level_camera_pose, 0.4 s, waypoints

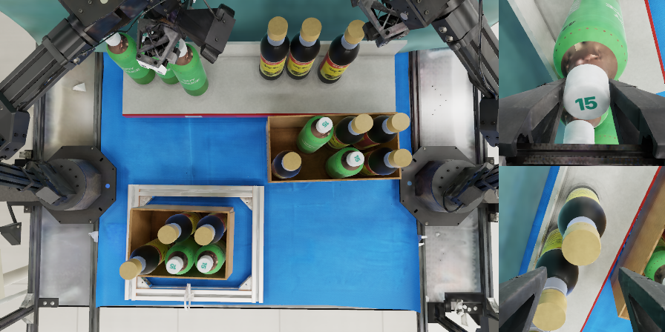R 188 533 286, 16 99 6, 35 0 -94, 54. L -154 603 267, -2 100 -1, -36 -1 -93, 28. Camera 870, -2 100 6, 100 2 0
R547633322516599506535500406054 L462651317498600499464499407028

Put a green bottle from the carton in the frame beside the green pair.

R547636322516598506535500406054 L463652321499600499458499409000
